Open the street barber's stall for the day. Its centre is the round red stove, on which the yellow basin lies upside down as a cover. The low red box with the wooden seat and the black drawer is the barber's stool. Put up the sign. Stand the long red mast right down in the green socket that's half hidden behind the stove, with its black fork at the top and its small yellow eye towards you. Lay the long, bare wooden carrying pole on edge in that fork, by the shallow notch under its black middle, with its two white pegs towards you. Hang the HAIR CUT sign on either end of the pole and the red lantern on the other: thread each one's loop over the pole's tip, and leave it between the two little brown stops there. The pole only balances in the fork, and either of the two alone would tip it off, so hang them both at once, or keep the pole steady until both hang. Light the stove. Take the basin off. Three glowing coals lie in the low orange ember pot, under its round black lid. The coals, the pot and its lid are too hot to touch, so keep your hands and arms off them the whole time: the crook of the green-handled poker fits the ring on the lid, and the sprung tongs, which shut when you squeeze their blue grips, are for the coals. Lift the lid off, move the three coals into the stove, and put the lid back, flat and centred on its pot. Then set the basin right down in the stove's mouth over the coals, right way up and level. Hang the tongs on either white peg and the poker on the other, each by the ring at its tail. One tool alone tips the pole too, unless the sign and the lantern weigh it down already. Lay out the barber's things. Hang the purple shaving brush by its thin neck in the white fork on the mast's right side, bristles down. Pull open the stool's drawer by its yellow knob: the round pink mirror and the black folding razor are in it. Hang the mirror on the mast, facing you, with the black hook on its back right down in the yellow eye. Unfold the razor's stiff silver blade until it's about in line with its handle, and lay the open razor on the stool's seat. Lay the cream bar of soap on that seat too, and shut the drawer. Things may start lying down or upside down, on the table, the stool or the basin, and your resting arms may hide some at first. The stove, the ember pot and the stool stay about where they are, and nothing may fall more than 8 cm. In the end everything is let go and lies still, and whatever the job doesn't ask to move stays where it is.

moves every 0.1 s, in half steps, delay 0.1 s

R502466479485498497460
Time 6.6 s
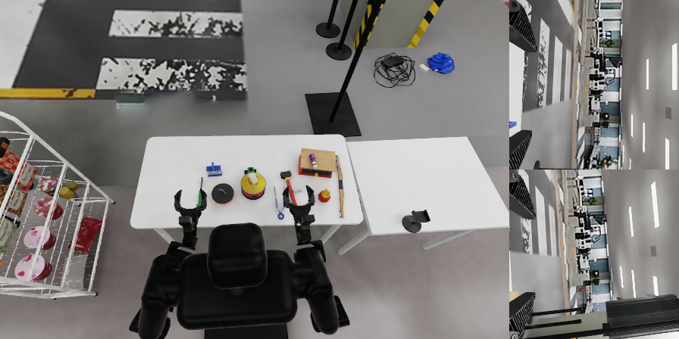C561 R552788396493481598599510509085e569780247 L425789392492489599600504509084e409783245

R503434458470496494460
R500402445467494491460
R498404445467494491470
R499410457467494491486
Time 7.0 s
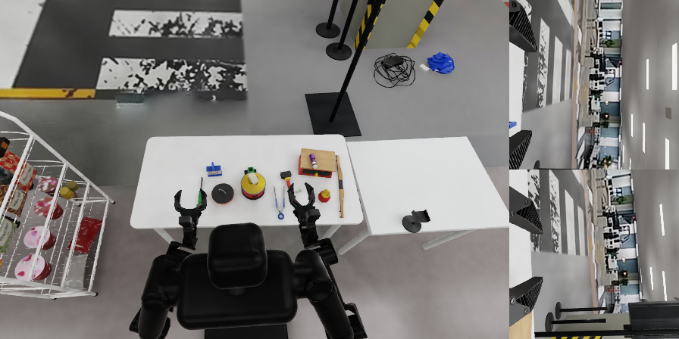C561 R553777388491503600599509509050e579772241 L425789392492489599600504509084e409783245

R501416467467494489495e573462525
R504428501471496488500e582492597
R507440533472496486500
R511470559475496487500
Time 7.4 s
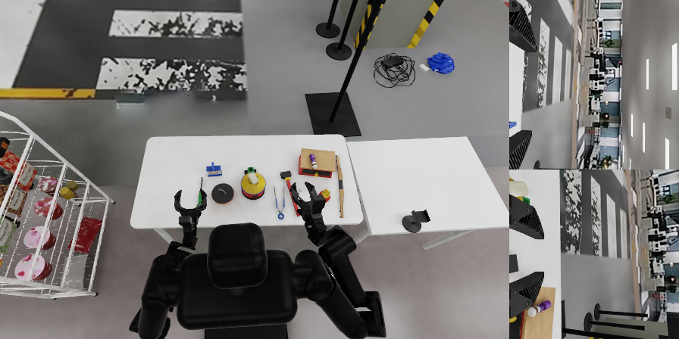C561 R552766384487530595599508511042e593765249 L425789392492489599600504509084e409783245

R513500571473496487500e580452663
R509510553482498492500
R504532538480498494500
R498558531472496496500
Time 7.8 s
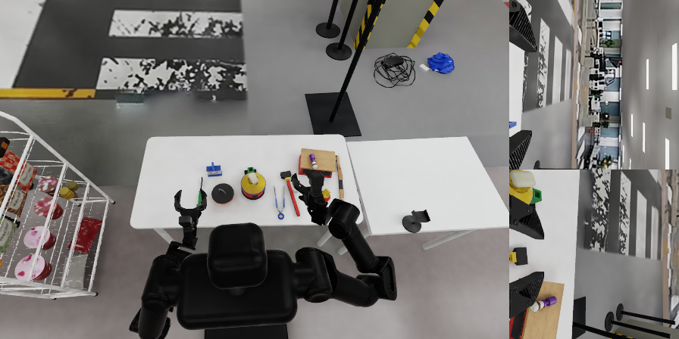C561 R553767394488546588599504512042e607759276 L425789392492489599600504509084e409783245

R504550530478498494500
R504554526478498494500
R499566523474496495500
R503562522476498493500
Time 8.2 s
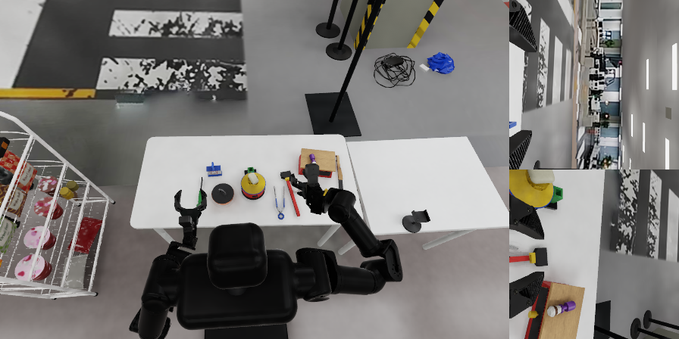C561 R553780400487563577599503514042e610751290 L425789392492489599600504509084e409783245

R502562520476498493500
R499568523474498493500
R501562522476498495500
R496562521477496497500
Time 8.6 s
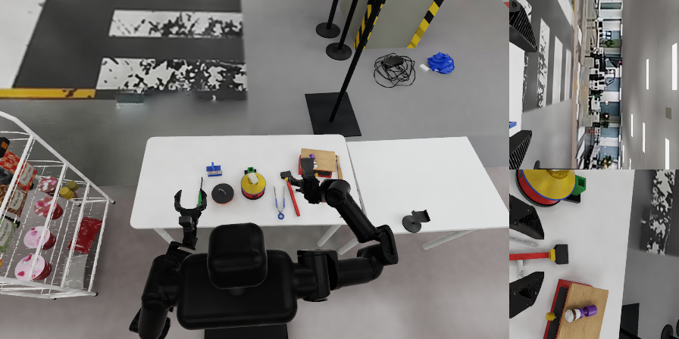C561 R553791403489574566599501515042e608750300 L425789392492489599600504509084e409783245

R501566524474498495500
R499562523476498495500
R499560523476498495500
R501566522474498495500
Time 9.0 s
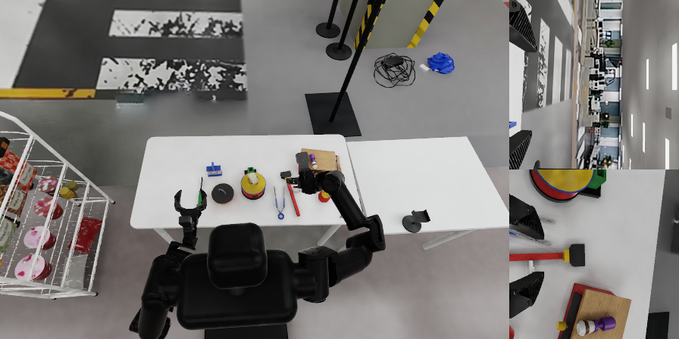C561 R553804407490585552598501517042e601752312 L425789392492489599600504509084e409783245

R500562520476498495500
R498560521476498495500e460480562
R498562521476498495500e457472565
R504556520478498492500
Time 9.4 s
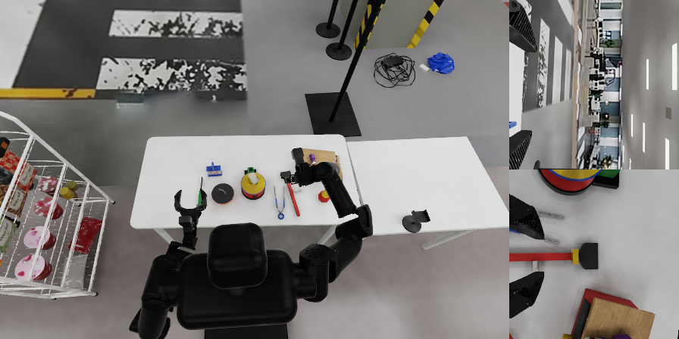C561 R552817411492593537598501519042e592752324 L425789392492489599600504509084e409783245

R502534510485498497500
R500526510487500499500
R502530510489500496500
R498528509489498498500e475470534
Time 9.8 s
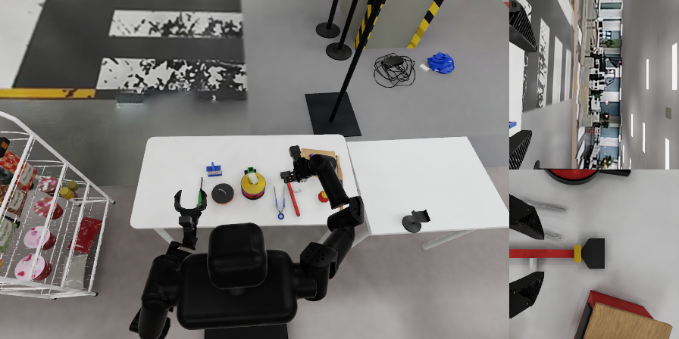C561 R552826414495597525598500520042e584747334 L425789392492489599600504509084e409783245

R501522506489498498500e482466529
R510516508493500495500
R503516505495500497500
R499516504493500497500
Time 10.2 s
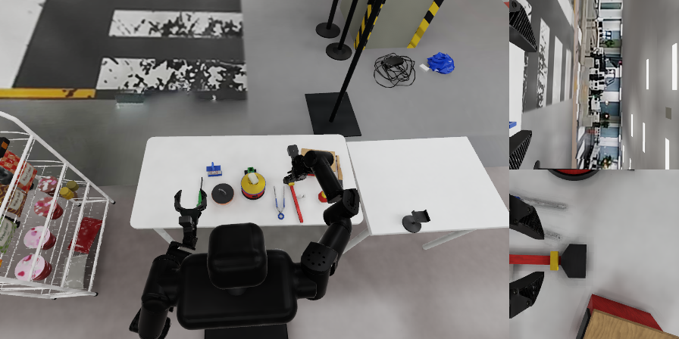C561 R552829415495598520598500521042e580744338 L425789392492489599600504509084e409783245

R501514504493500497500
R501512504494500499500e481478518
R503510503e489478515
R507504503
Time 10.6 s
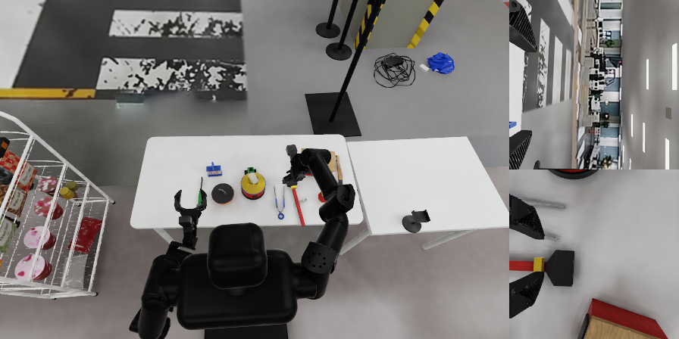C561 R552832416495599516598501521042e576741341 L425789392492489599600504509084e409783245

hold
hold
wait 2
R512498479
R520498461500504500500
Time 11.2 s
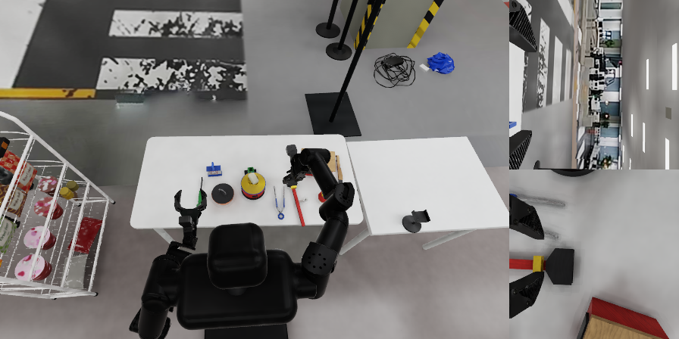C561 R552832415496599516598500521042e577740341 L425789392492489599600504509084e409783245

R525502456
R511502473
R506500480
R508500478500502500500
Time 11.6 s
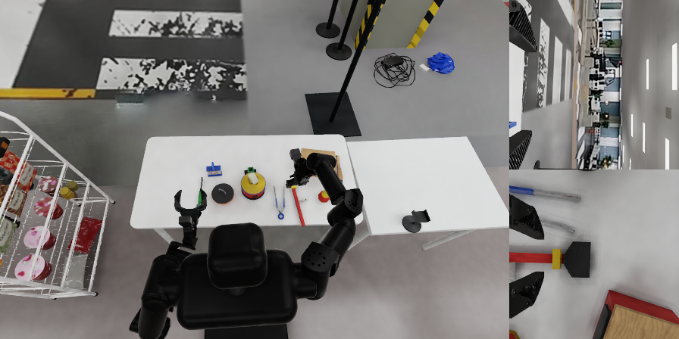C561 R556832409497599516598500519042e584743336 L425789392492489599600504509084e409783245

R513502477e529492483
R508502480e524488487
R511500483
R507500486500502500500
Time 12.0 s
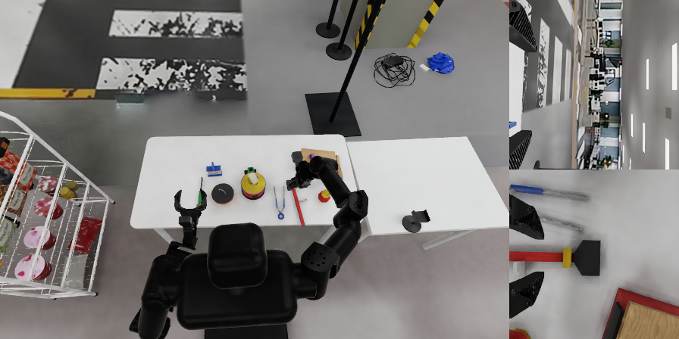C561 R558832405497599516598500518042e589742333 L425789392492489599600504509084e409783245

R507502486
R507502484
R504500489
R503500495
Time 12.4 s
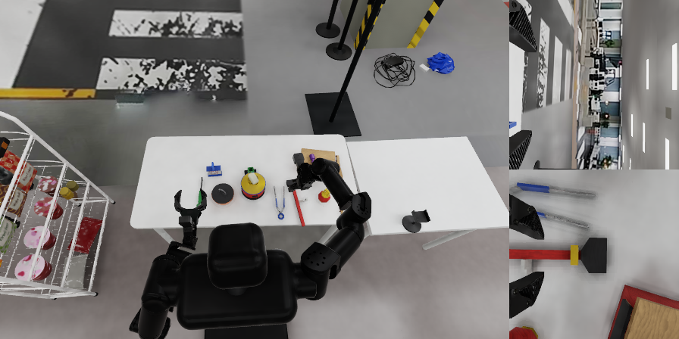C561 R559832402497599516599500517042e591742331 L425789392492489599600504509084e409783245

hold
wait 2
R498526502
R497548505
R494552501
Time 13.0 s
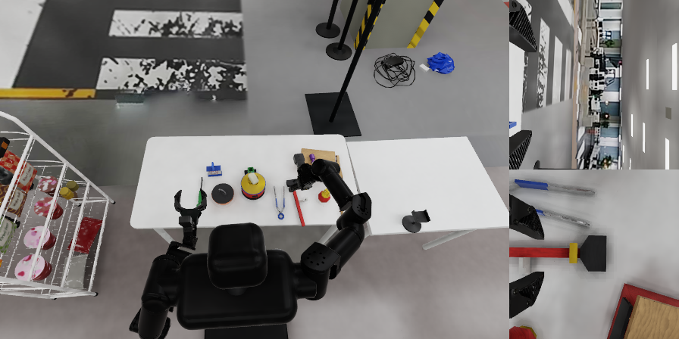C561 R560834403497599517599500517042e591743331 L425789392492489599600504509084e409783245

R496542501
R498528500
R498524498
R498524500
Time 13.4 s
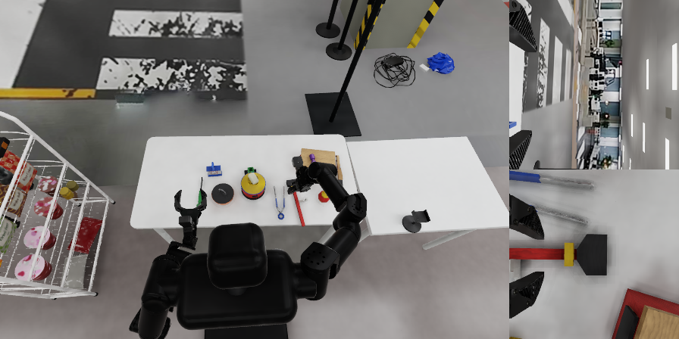C561 R559841404497599517599500517042e588745332 L425789392492489599600504509084e409783245

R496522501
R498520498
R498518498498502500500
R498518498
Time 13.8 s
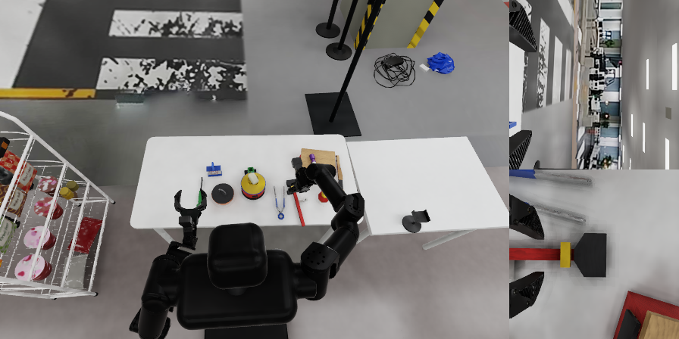C561 R559845404497599516599500517042e587746332 L425789392492489599600504509084e409783245

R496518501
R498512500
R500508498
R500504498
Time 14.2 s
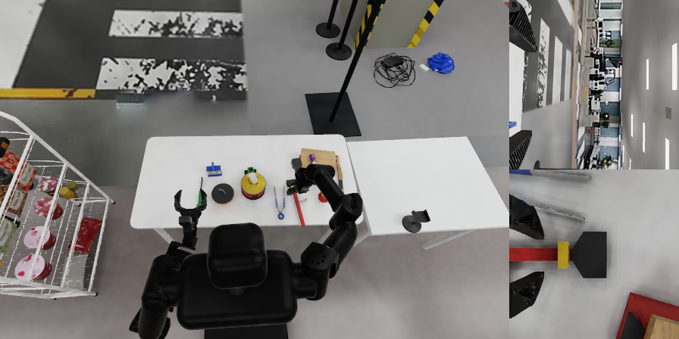C561 R559847405497599516599501516042e586747333 L425789392492489599600504509084e409783245

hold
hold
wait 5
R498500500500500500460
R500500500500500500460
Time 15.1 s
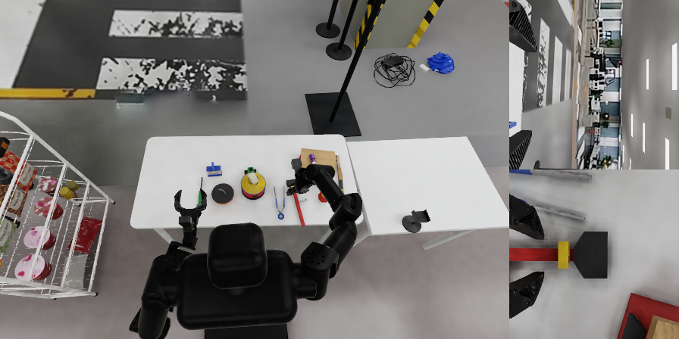C561 R559848404497599516599501516038e585747333 L425789392492489599600504509084e409783245

R500500500500500500466
R500500500500500498484
R500500500500500498485
R500500500500500500485
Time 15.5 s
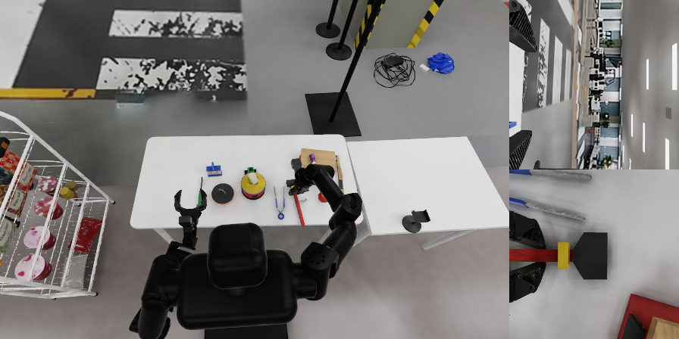C561 R559848404497599516599500516016e586747333 L425789392492489599600504509084e409783245

R500452500506500499490
R500406500511500496490
R500380510525500493490
R498380509533498491490
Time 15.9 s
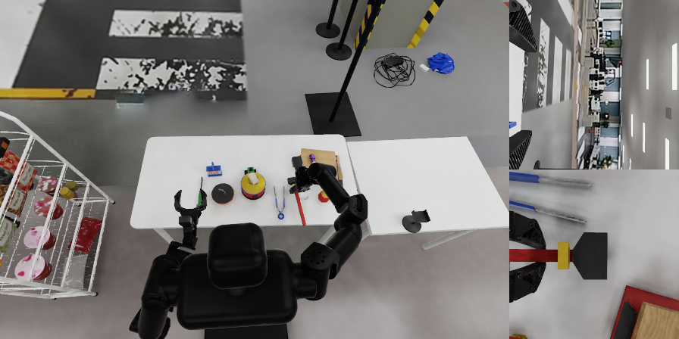C561 R559836404500598521599496515016e591745329 L425789392492489599600504509084e409783245

R496382501536498488490
R494382501536500488490
R492382502537498490490
R495380503537498490490
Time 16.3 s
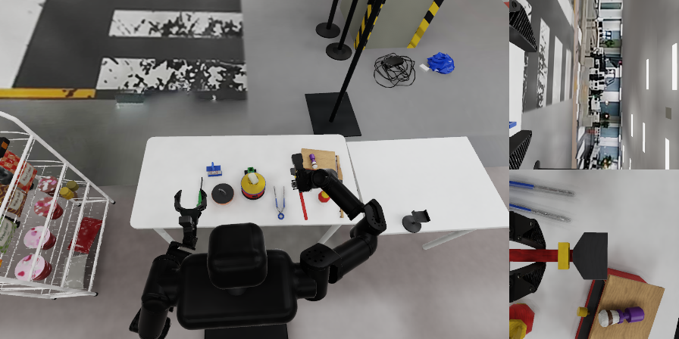C561 R559810405509588547598483512016e604740318 L425789392492489599600504509084e409783245

R497380503537498492490e532480458
R494380501538498494490e530478459
R493384504538498498490
R487388507539494500490
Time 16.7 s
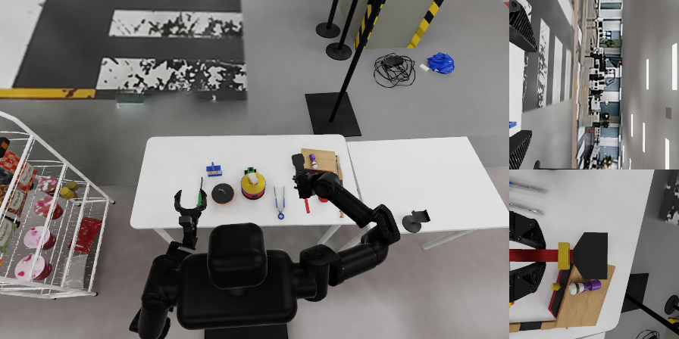C561 R559790406513574566597477508016e610736311 L425789392492489599600504509084e409783245

R463418516539494502490
R442442527539494502490
R428476526529492504490
R428492526525494503490
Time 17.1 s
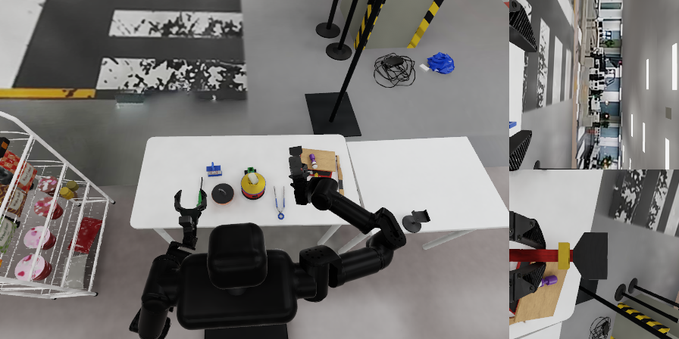C561 R551774411509553584597476504016e611735308 L425789392492489599600504509084e409783245

R430500527523496503490
R428504528522494506490
R433504529522494508490
R433504529520496508490
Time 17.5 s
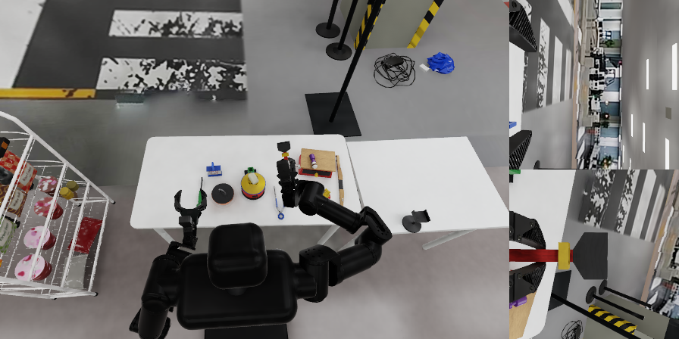C561 R537772417505537593597478504016e605745312 L425789392492489599600504509084e409783245

R456506516511498504490e470542511
R457504518511496506490e469540507
R447498530518496508490
R433502531521494510490
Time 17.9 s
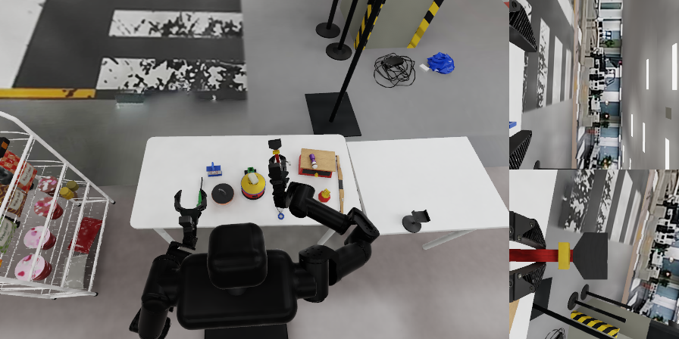C561 R527772422501525597598481504016e599753315 L425789392492489599600504509084e409783245

R457508518511496506490
R459506519510496508490
R447496530519494510490
R435504530519492510490
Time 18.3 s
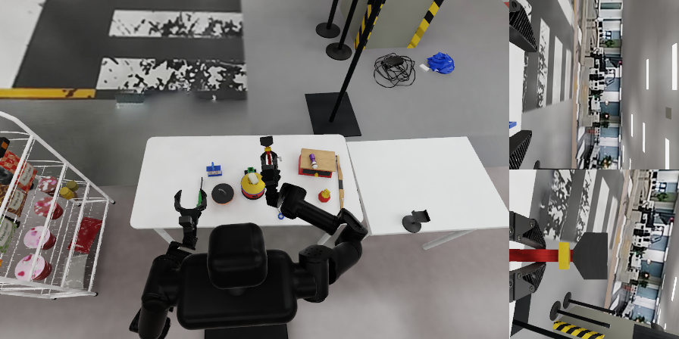C561 R514771428494511599599488507016e590761317 L425789392492489599600504509084e409783245

R461510517510496506490
R461508519512496508490
R451502527519496510490
R448512524516494509490
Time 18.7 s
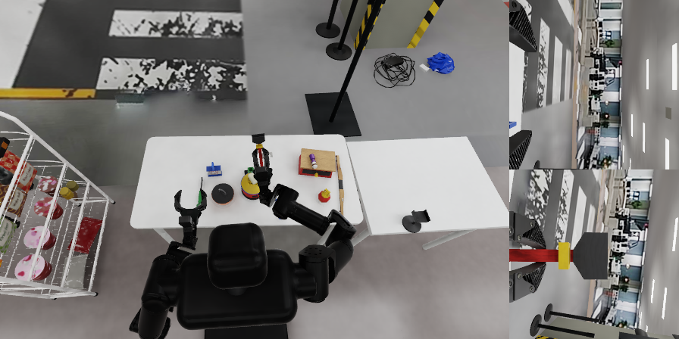C561 R506772432491501600599492509016e583766319 L425789392492489599600504509084e409783245

R465512518511496506490
R483518514510498506490
R488524509510498506490
R491530506507498505490
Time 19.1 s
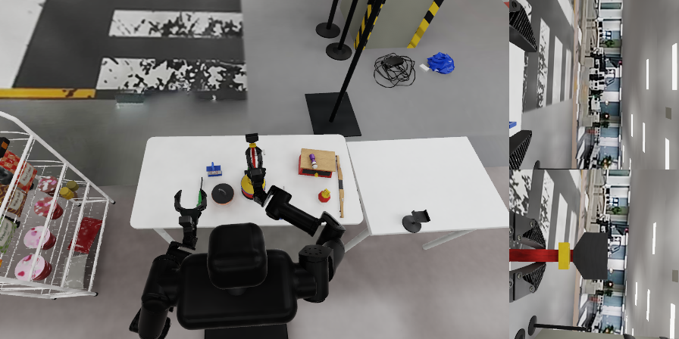C561 R498775436487491599599497513016e575771319 L425789392492489599600504509084e409783245

R493524506507498505490
R495516505507498503490e479518490
R497516503505498503490
R499514504505500505490
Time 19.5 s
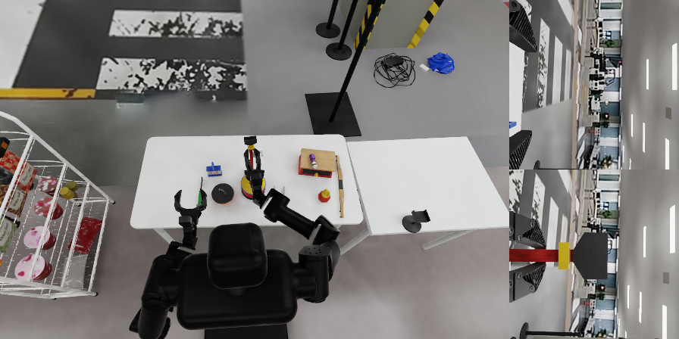C561 R496778436485486598599498515016e571774318 L425789392492489599600504509084e409783245

R499510506507500503490
R497510505
R501506504
hold
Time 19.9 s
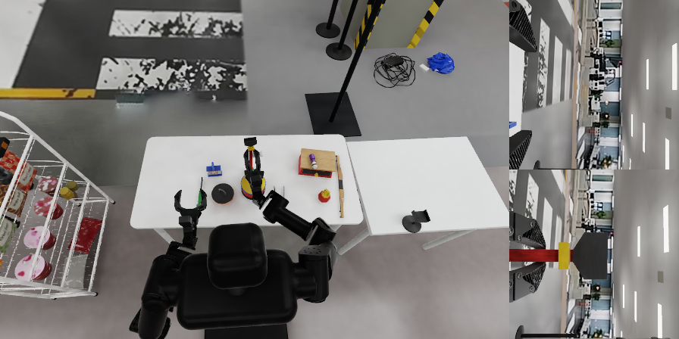C561 R496781437485483597599499515016e568776318 L425789392492489599600504509084e409783245

hold
hold
R500504500503500503490
R500510500
R502516500
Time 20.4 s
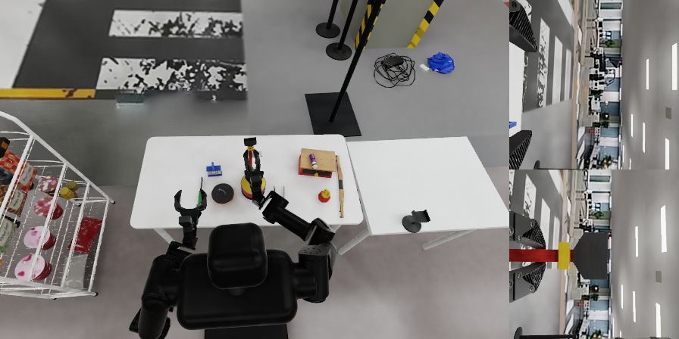C561 R496781437485482597599500515016e567776317 L425789392492489599600504509084e409783245

R502512502
R500512500
R500512500
R500514500
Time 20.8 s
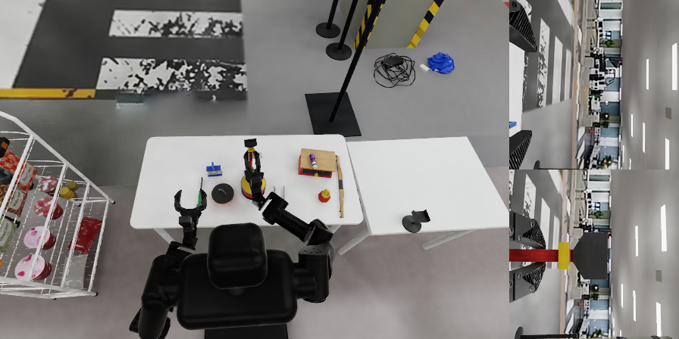C561 R496784437485482597599500515016e565777317 L425789392492489599600504509084e409783245

R500516500
R500518500
R500520500
R500514500
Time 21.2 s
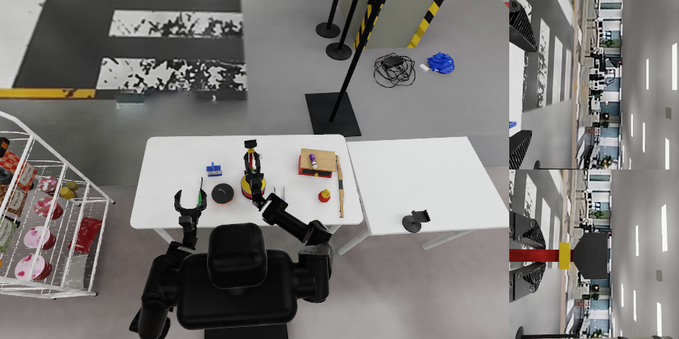C561 R496786437485482597599500515016e564777317 L425789392492489599600504509084e409783245

R500512498
R500514498
R498514500
R500514500
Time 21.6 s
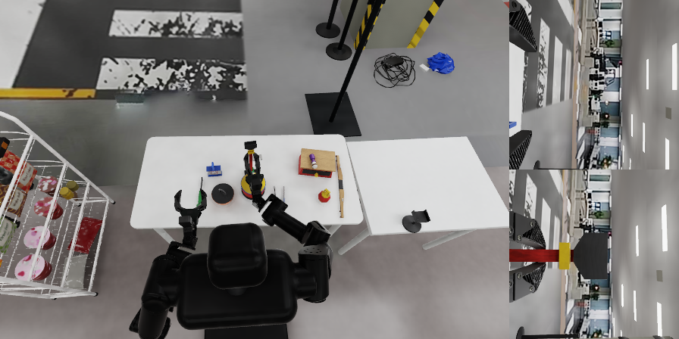C561 R496789437485482597599500515016e563778316 L425789392492489599600504509084e409783245

R500514500
R500514500
R500514500
R500514500
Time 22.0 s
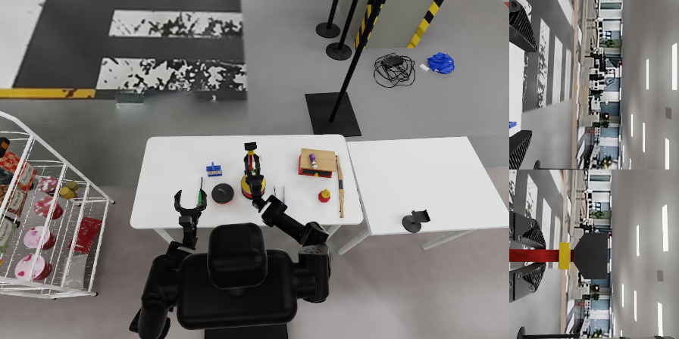C561 R496791437485482597599500515016e561778316 L425789392492489599600504509084e409783245

R500514500
R500514498
R500514498
R500514500
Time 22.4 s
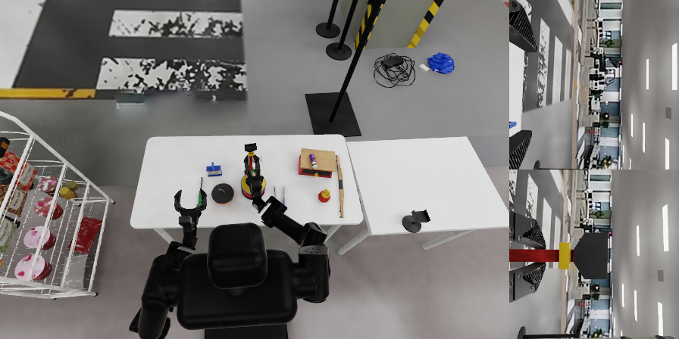C561 R496794437485482597599500515016e560779316 L425789392492489599600504509084e409783245

R500512500
R500514500
R498514500
R500514500
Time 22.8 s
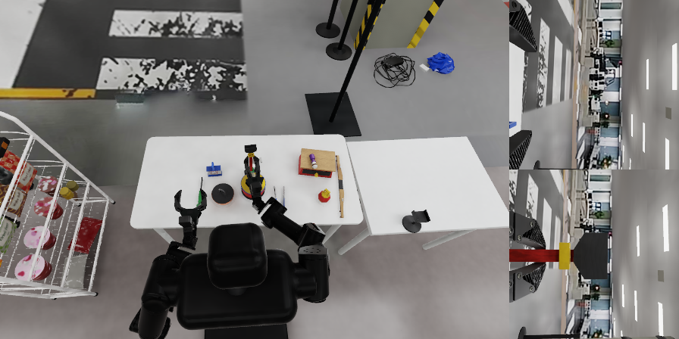C561 R496796437485482597599500515016e558779316 L425789392492489599600504509084e409783245

R500506500
hold
hold
hold
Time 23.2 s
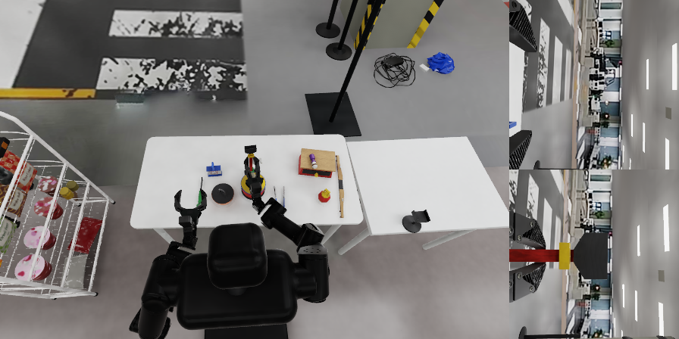C561 R496798437485482597599500515016e557780316 L425789392492489599600504509084e409783245

R500502500500500500526
R500502500500500500526
R500500500500500500523
R500500500500500500512
R500500500500500500505
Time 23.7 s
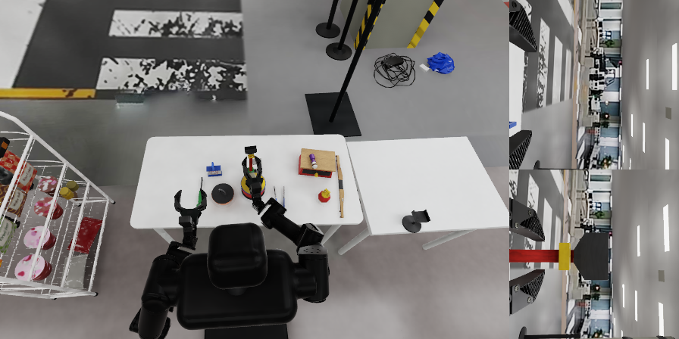C561 R496798437485482597599500515038e557780316 L425789392492489599600504509084e409783245

hold
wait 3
R506506470
R510512441
R509518439
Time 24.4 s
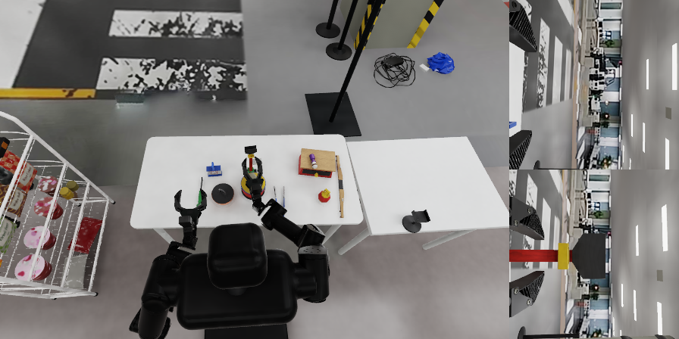C561 R497798434486481597599500515040e559780314 L425789392492489599600504509084e409783245

R529514455490500500500
R554510466484502499500
R567506467484502499500
R565502478482502502500
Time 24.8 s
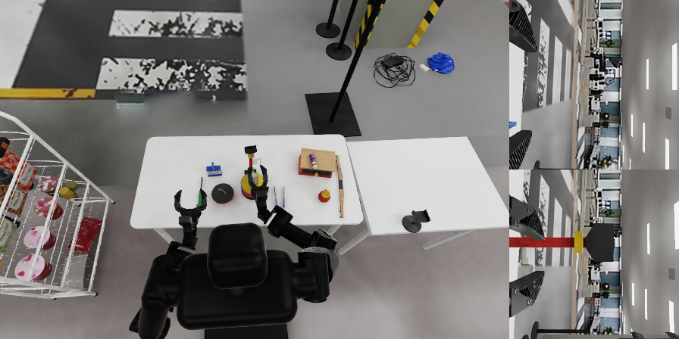C561 R504801425486489598599501514040e572779308 L425789392492489599600504509084e409783245

R571502489480502500500
R574498494480504500500
R546496496487502499500e541480481
R546496496487502499500e539480481
